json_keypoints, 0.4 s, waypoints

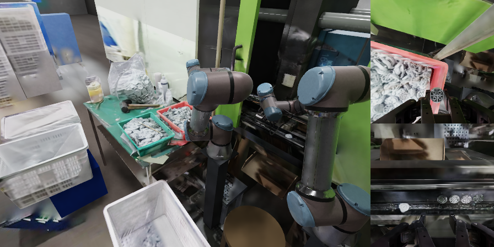R 360 217 130, 54 0 -84, 0 100 0, 50. L 66 541 168, 14 -15 -98, 22 -96 18, 29. Camera -730 -274 823, 52 65 -56, 78 -63 0
{"right": {"points": [295.3, 217.3, 231.3, 360.1, 182.5, 130.3, 360.4, 252.1, 130.6]}, "left": {"points": [49.6, 558.9, 285.5, 71.5, 517.3, 172.4, 60.8, 564.2, 163.7]}}

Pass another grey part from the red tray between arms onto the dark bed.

{"right": {"points": [295.2, 217.3, 231.3, 360.1, 182.4, 130.3, 360.4, 252.2, 130.5]}, "left": {"points": [26.1, 460.9, 372.8, 62.1, 401.1, 273.4, 59.6, 436.1, 258.7]}}
